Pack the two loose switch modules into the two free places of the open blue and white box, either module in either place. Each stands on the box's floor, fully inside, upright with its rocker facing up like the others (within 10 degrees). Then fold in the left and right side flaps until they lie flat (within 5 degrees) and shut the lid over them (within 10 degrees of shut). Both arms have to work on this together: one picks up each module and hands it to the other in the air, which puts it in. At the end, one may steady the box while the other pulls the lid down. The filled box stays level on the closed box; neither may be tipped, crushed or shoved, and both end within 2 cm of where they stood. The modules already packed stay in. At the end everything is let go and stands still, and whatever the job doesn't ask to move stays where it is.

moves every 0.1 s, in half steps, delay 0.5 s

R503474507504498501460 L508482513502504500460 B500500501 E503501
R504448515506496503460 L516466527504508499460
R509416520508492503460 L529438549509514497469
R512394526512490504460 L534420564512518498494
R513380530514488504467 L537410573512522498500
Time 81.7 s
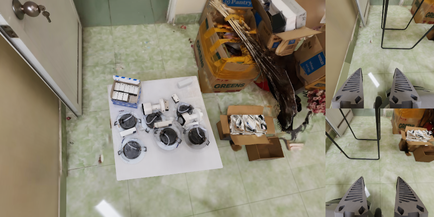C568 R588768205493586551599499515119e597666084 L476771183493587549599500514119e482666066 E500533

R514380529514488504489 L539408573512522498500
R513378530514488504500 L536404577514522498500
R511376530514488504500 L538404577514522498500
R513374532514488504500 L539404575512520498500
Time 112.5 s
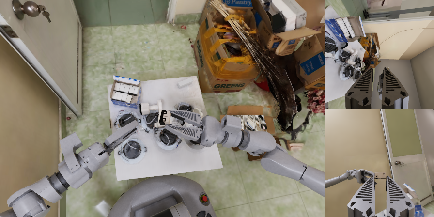C568 R519652297403486517515517597042e649633220 L495659292574511567506401511038e442652159 E500533

R500510496 L521498523
L506498513
R501496503 L500502504
R501496503 L500504504
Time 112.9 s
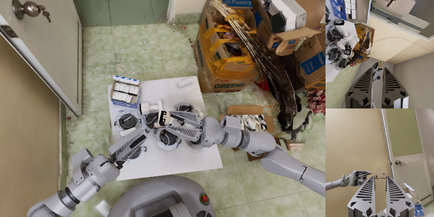C568 R519652297402486517514516598042e649633219 L501654286572493569472406520038e446655150 E500533

L500504504
L501504503
hold
hold
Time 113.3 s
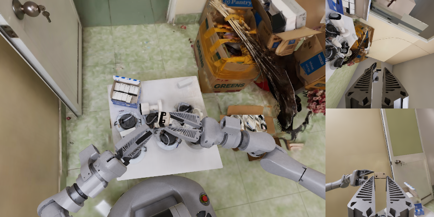C568 R519653297402487517514517597042e649635218 L505653289572492569470407520038e449657151 E500533

hold
L510496513
L521490528
L525486534
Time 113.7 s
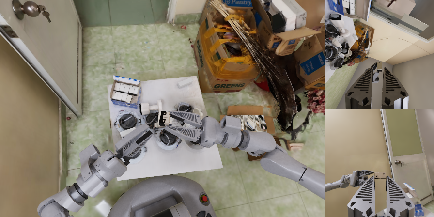C568 R519652297402486517514517597042e649635218 L505654289572492569470407520038e449657151 E500533

L526486532
L526490528
L523492524
Re495510491 L511494515501500498473
Re495510491 L501496507501500498473
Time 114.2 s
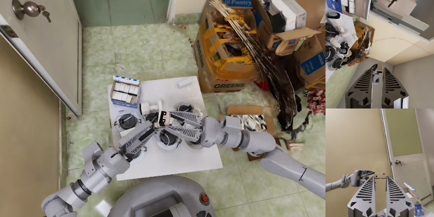C568 R519652297402486517514517597042e649635218 L507653293572493569470407521038e450658154 E500533

R499506497 L497500501500500500487
L498498499500500500492
L498496499500500500492
L500496500500500500492
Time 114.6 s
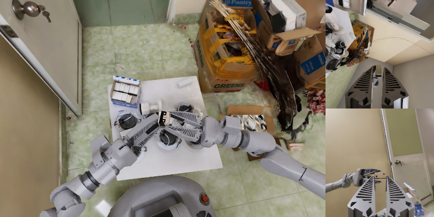C568 R519652297402486517514517598042e649635218 L512652298572492569470407521032e452659158 E500533

L500496500
L498496499
R499498497502500501519 L498496499
R499498497502500501519 L500496500
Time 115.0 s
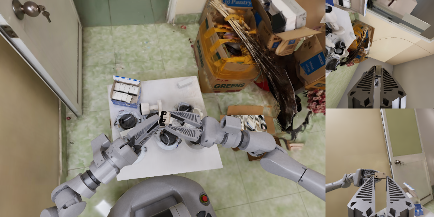C568 R519653297402487517515517597042e648636217 L513652298572493569470407521020e452659159 E500533

R500498500500500500515 L500496500
R501496503
hold
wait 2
R522502498 L483504484
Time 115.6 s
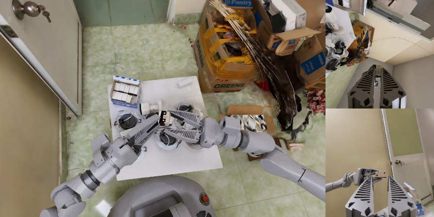C568 R519653297402486517515517597057e648636217 L513652298572493569470407521020e452659159 E500533

R543506494 L463506468502500501490
R564526502500506494460 L461524484509500527490
R573546512499512487460 L465538512515500549490
R534574539496524477460e517484473 L470536533519500559490
R493592560493532469483e503508475 L473532541521500560490
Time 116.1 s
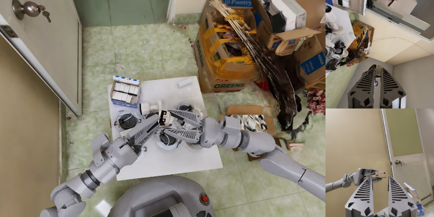C568 R519653296402486517514517597059e649636216 L512651298572492569470407521020e451658158 E500533

R469600561491534468495 L474530543520500562490
R466592564493534469500 L475528542520502562490
R464580569496534468500 L475528542520502562490e467472528
R462572573497534469500 L475530542520502562490e467472523
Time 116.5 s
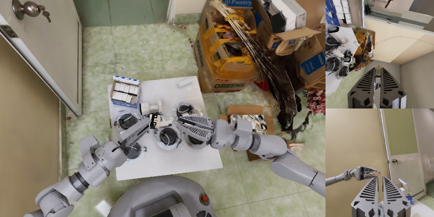C568 R530658299403492523522515596010e653630214 L504657297572504570492401515020e447656158 E500533

R461566571497530471500e445566514 L465530544520500562490
R461558571498528473500e431576517 L469530546520500562490
R467540556499522482500 L471530545520500562490
R472520543501516487500 L471528545520500562490
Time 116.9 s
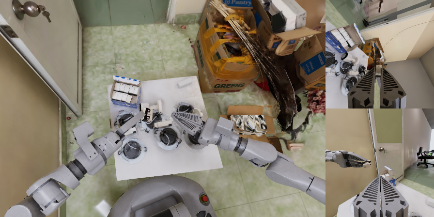C568 R527676311411513543545513588000e652632212 L499664305566523572530405503020e443653164 E500533

R483502526502510494500 L469528546520500562490
R489494511 L469528546521500560490
R494494504 L468528547521500560490
R497496503 L470532548521498560490
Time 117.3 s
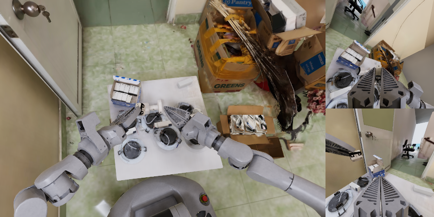C568 R521695325430535562567503574000e642644215 L493674315550541576572431490020e438648170 E500533

R499494504 L480544555519498544490
R499496504 L491558559515498528490
R499496504 L499566556511498511490
L508562549508500501490
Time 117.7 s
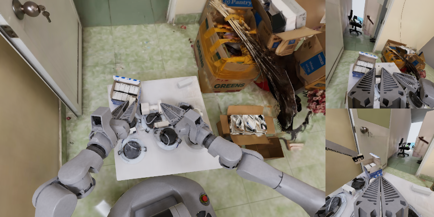C568 R518697329435538566571500570000e637648217 L487681324530548582594470483020e436645174 E500533

L519548529
L527532513
L519514506
L504506501e512510498
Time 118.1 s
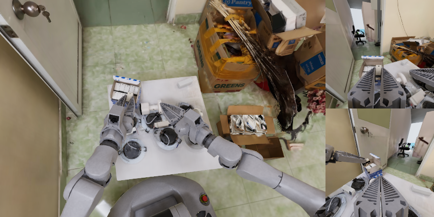C568 R518697329435537566571500570000e637648217 L485690333516546588598499482020e438645180 E500533

L497502501e508508497
L501510496
L504510495
L501510496
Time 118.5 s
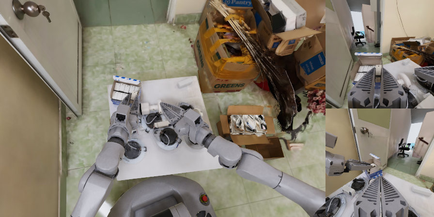C568 R518696329435537566571500570000e637648217 L489700339517542589598499482020e443647184 E500533

L499508497
L501506498
L499504497
hold
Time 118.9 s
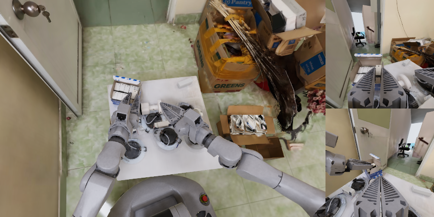C568 R518696329435537566571500570000e637648217 L489699340516542590598500482020e444648184 E500533

hold
hold
hold
L495500502498500484490
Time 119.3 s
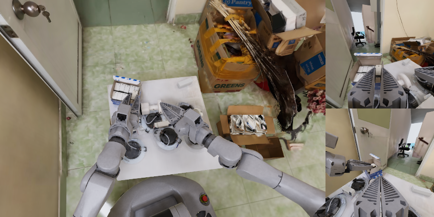C568 R518696329435537566571500570000e637648217 L489700339516542589598500482020e444648184 E500533

L491500501495500470490
L487500501493500458490
L487500501492500451490
L484500502493500454490
L488500502492500460490
L492502503496500477490
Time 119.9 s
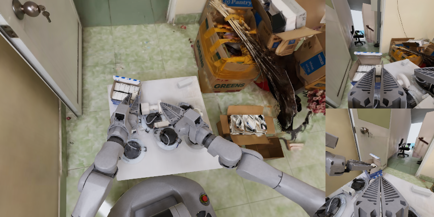C568 R518696329435537566571500570000e637648217 L489700339519542589598493482020e444648184 E500533

L497506503500500494490
L501506503
L500506504
L499506502
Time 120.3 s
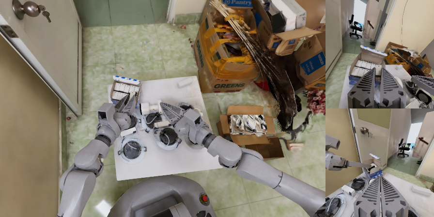C568 R518696329435537566571500570000e637648217 L486701339533539586591462483020e443648183 E500533

L497504501
L494500498
L491502496
L499502497500500515490
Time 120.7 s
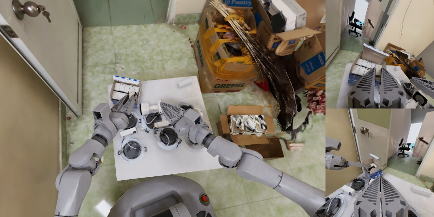C568 R518696329435537566571500570000e637648217 L486702339535538585588456483020e443647183 E500533

L506498502498502532490
L516498502494504541490
L514494508492504546490
L515496510488506547490
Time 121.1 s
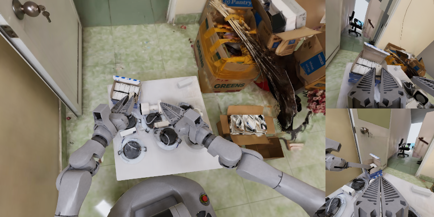C568 R518696329435537566571500570000e637648217 L485703338535538585588456483020e443647184 E500533

L516494513482504545490
L510496513484502528490e524482559
L510498513488502513490e521486545
L506504507492500503490
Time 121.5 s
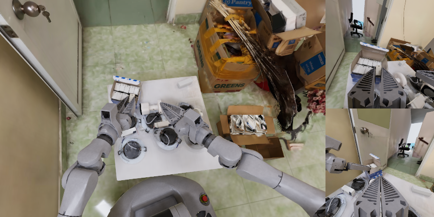C568 R518696329435537566571500570000e637648217 L486705338527548584596477483020e443646186 E500533

L505498504
L503496503
hold
hold
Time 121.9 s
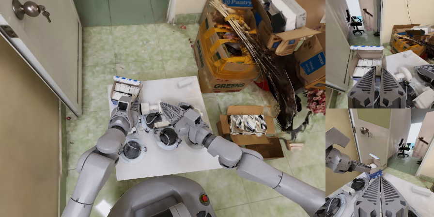C568 R518696329435537566571500570000e637648217 L488707339515561577598499482020e445642195 E500533

hold
hold
hold
hold
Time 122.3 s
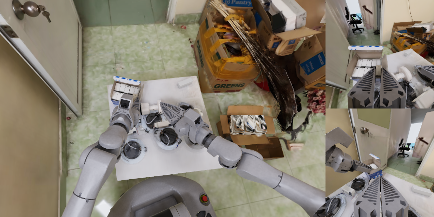C568 R518696329435537566571500570000e637648217 L489707340514564575598500482020e447641198 E500533

hold
L500500500500500500514
L500500500500500500508
L500502500500500500505
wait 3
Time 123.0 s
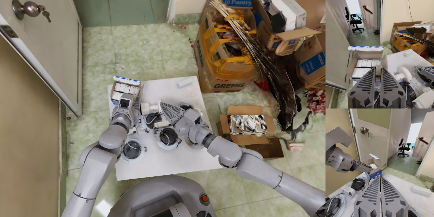C568 R518696329435537566571500570000e637648217 L489707340514564575598500482021e447641198 E500533

L495476496
L491454490
L472426478506502500472
L458414466511506500472
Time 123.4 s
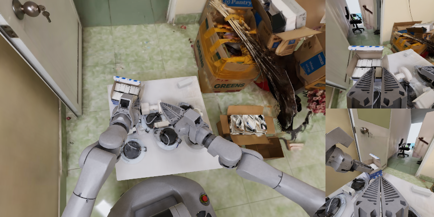C568 R518696329435537566571500570000e637648217 L489707340514564575598500482028e447641198 E500533

L425450489526514495491
L441490502521512496500
L413508517527510496500
L448500516524512494500
R483518510 L412512521503516503500
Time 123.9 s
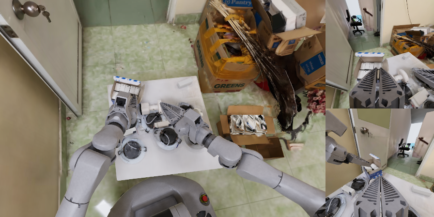C568 R518696329435537566571500570000e637648217 L486696337515562577598500481005e442640195 E500533

R466534521 L400508535485524509500
R447548535 L395514552487516512500
R435552545 L430530551490508509500
R441534545 L479544535494504504500
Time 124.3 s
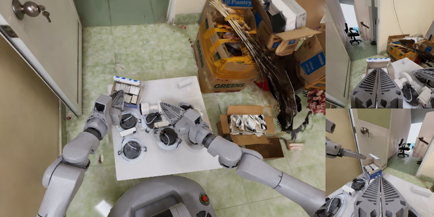C568 R518696329435537566571500570000e636649217 L475691339526547585596499471000e433637186 E500533

R452512543 L498538527
R474500526 L508524512
R487496510 L505508504
R496496500
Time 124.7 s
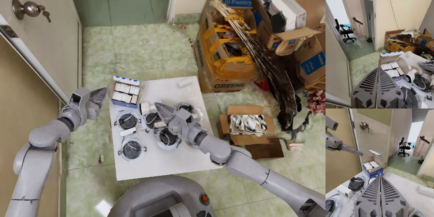C568 R511706333435539566571499570000e628654219 L459698344534555576591500459000e431627195 E500533

hold
hold
hold
hold
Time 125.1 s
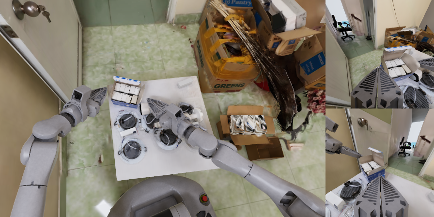C568 R504710339435538566572500570000e618658223 L458705347534556575591500459000e435624204 E500533

hold
hold
R487488499500502500500 L514496497
R475474497 L531494493500502500500
R463470500 L542498487
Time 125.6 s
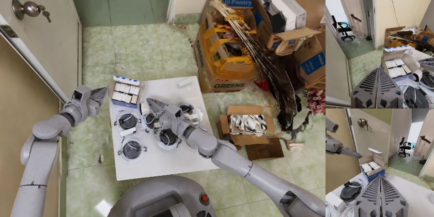C568 R503709339435537566571500570000e618658223 L458705348534556575591500458000e435624204 E500533

R459474505 L542502487
R453484509 L545506486
R451492510 L545510486
R454502514 L538518487
R455506514 L528524490
R468510511 L520520493
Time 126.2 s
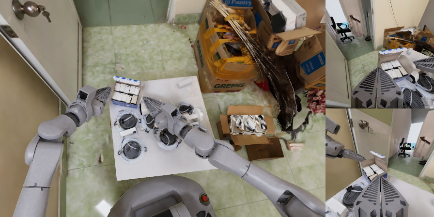C568 R498705339436537567572499570000e615658224 L463703347535556575590501457000e435626202 E500533

R480512507 L515516495
R490512504 L510512497
R492510503 L508514497
R494508504 L506516496
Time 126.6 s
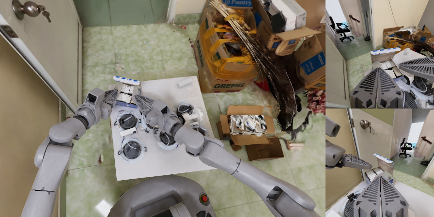C568 R489704341435537567572500570000e608660227 L470705345535556575590501457000e435629200 E500533

R494508504 L506516496
R495506502 L503512497
L501508496
L499506497
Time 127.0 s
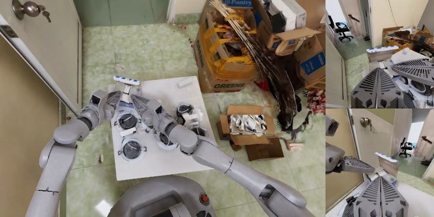C568 R485707342436537567572500569000e603660228 L473707345535556575590500457000e436630200 E500533

L499506497
L499504497
L499504497
hold
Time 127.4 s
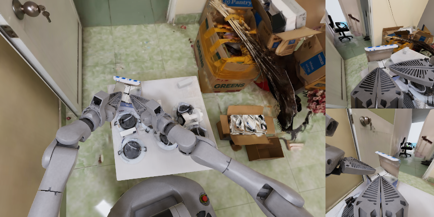C568 R484708342436537567572500569000e602660228 L474708345535556575590500457000e437631200 E500533

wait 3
R508484501 L496482490
R515468500498498499500 L492464482500496500500
R552466504495490496500 L476452454501488498500
R585476504493482491500 L463454425499482497500
R597472526492476488500 L465474421497484501500
R592464546491472485500 L477488435497488501500
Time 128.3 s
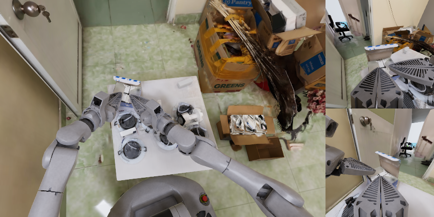C568 R484708342436537567572500569000e601660228 L473709344535556575590500457000e437631200 E500533

R560448576494476487500 L492496462498494499500
R529442594496480490500 L500504483
R482454571498488495500 L503502497
R453464552501496498500
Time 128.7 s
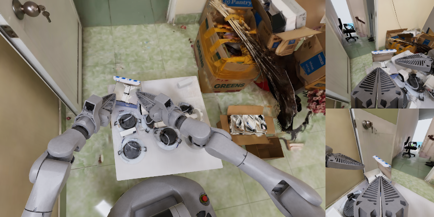C568 R493701342430541559564500576000e611655233 L467698336528555579594501466000e430633187 E500533

R441484519
R447488513
R469494507
R490496504e483506500
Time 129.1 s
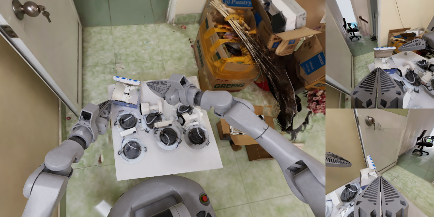C568 R502694354425550544551500586000e614645246 L465697329525555580595501470000e428634179 E500533

R501500503
R501506496
R501508496
R503506499
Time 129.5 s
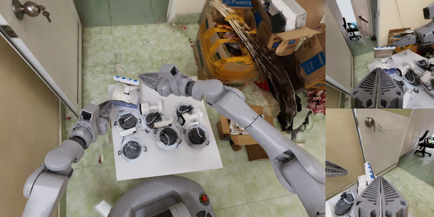C568 R493691358425550542549500587000e605643252 L465697329525556579595501470000e428634179 E500533

R503504499
R501504498
hold
hold
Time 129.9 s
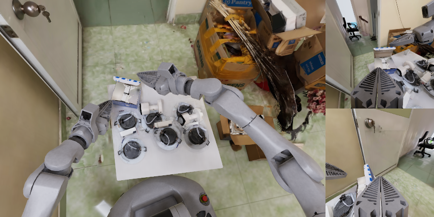C568 R492690359425550543549500587000e603643252 L465697329525556579595501470000e428634179 E500533

hold
hold
R497502480
R492504460
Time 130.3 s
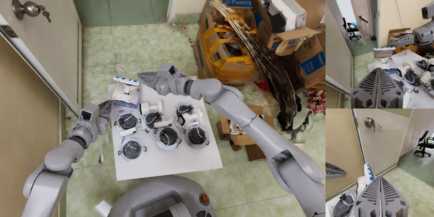C568 R492691359425550543549500587000e603644252 L465697329525556579595501470000e428634179 E500533

R492512445
R492518441
R491528442
R492536445
R493542452
R493546458
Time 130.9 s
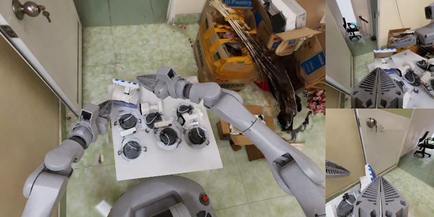C568 R491691356425550543549499587000e605645251 L465697329525556579595501470000e428634179 E500533

R492542471
R494534483
R497526492
R499522493
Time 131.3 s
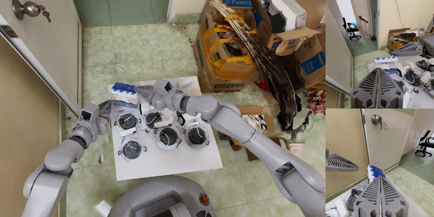C568 R489697344425550543549499587000e609649244 L465697329525556579595501470000e428634179 E500533

R498512495
R498504499
hold
hold
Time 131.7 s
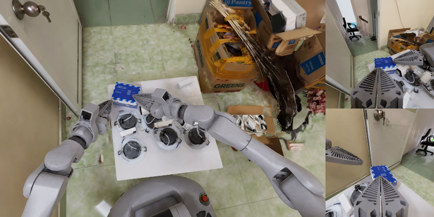C568 R488704339425550542549500587000e609652241 L465697329525556579595501470000e428634179 E500533

hold
hold
R503480499 L500500500500500500540
R506462496 L500500500500500500540
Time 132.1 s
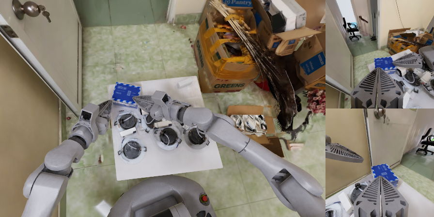C568 R488706338425550542549500587000e609652240 L465697329525556579595501470000e428634179 E500533

R533446483500500500540 L500500500500500500540
R553442470498500499540 L500500500500500500526
R564448463498500499540 L500500500500500500517
R563454461498500499527 L500500500500500500508
R550468466499500497518
R537480472497498497508
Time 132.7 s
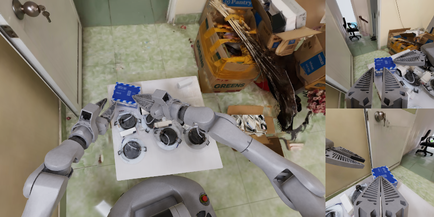C568 R489700338424549543549499587005e612651240 L465697329525556579595501470038e428634179 E500533

R520494482
R510502491
R503504493
R500502494
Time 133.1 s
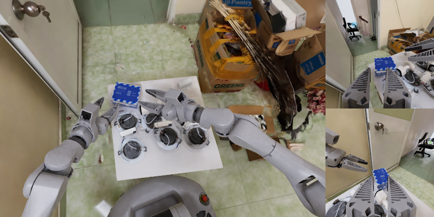C568 R499688332424548544550499587054e624647237 L465697329525556579595501470058e428634179 E500533

R500500496e495506496
R500500496
R498504495
hold
